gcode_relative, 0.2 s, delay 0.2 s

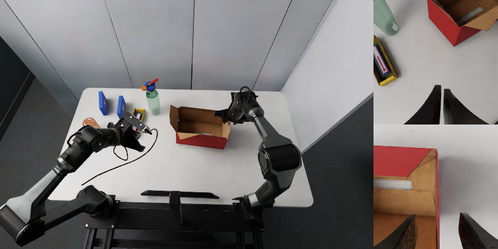R 348 -231 171, 20 4 -98, -7 -100 -6, 40. L 212 155 274, 48 -33 -82, -58 -82 -1, 0. Camera -158 -40 978, 51 1 -86, 2 -100 0

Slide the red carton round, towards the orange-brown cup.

T1 G91 G1 X0.0 Y0.0 Z0.0 A0.0 B0.0 C0.0 S35.3
